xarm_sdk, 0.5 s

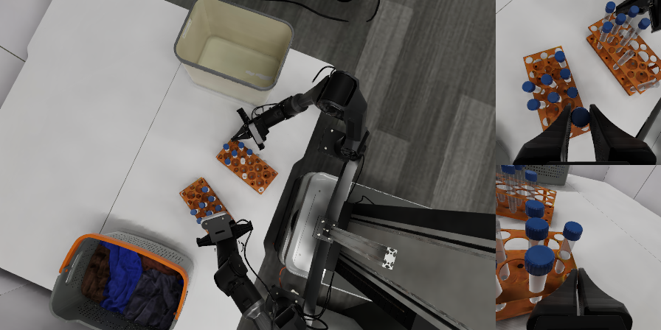R 384 -178 71, 62 67 -40, 78 -55 28, 0. L 305 94 184, 35 -41 -85, -77 -64 -1, 20. Camera 270 8 1033, 3 -12 -99, -92 -39 1
right.set_servo_cartesian([384.3, -177.7, 70.9, 144.6, -60.6, 86.5])
right.set_gripper_position(0)
left.set_servo_cartesian([304.8, 94.2, 184.0, -179.4, -32.3, -50.5])
left.set_gripper_position(171)

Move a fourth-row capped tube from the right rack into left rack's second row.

right.set_servo_cartesian([379.7, -179.7, 61.1, 148.1, -59.6, 83.4])
left.set_servo_cartesian([306.1, 93.7, 172.1, -179.3, -33.1, -50.1])
left.set_gripper_position(65)
